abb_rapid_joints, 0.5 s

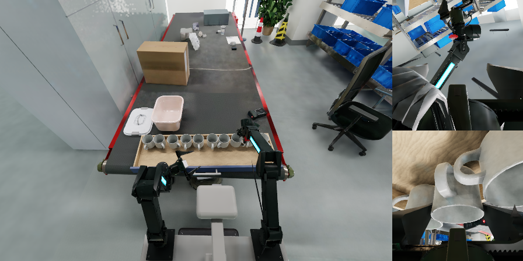R joints 2 142 119 -39 23 38, 584 -294 85, 44 -38 -82, 66 75 1, 78. L joints -1 112 30 90 64 19, 356 83 198, 42 -90 7, 79 41 45, 87. Camera -66 53 959, 64 3 -77, 1 -100 -3
T_ROB_R: MoveAbsJ [1.9,141.9,118.7,-39.0,22.8,37.7], vmax, fine, tool0;
T_ROB_R: g_MoveTo 77.7;
T_ROB_L: MoveAbsJ [-0.6,112.0,30.4,90.3,63.7,19.5], vmax, fine, tool0;
T_ROB_L: g_MoveTo 86.9;

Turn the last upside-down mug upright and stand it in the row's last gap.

T_ROB_R: MoveAbsJ [1.7,141.8,118.0,-38.4,23.0,37.3], vmax, fine, tool0;
T_ROB_R: g_MoveTo 36.0;
T_ROB_L: MoveAbsJ [-0.6,112.1,30.4,90.3,63.8,19.4], vmax, fine, tool0;
T_ROB_L: g_MoveTo 88.0;
